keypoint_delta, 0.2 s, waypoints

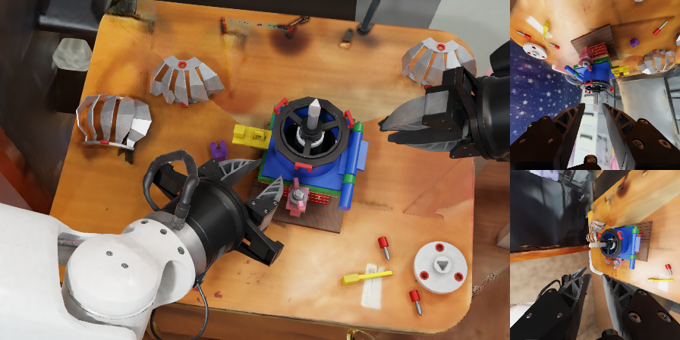R 145 659 318, -80 58 15, 56 81 -15, 23. L 10 710 297, 51 52 68, -81 1 59, 29. Camera 924, 0 92 39, 100 0 0

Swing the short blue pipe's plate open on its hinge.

R493494508504508492501500497 L498488493490509500498509495
